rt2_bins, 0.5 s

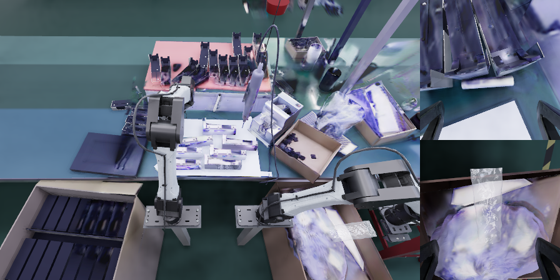R -24 -604 9, 1 -12 -99, -100 -8 0, 98. L 435 226 71, 23 57 -79, 92 -39 -1, 93. Camera -197 44 843, 54 -2 -84, -1 -100 1

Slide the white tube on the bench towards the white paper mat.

0 128 128 128 128 128 128 1 130 129 119 130 127 136 14
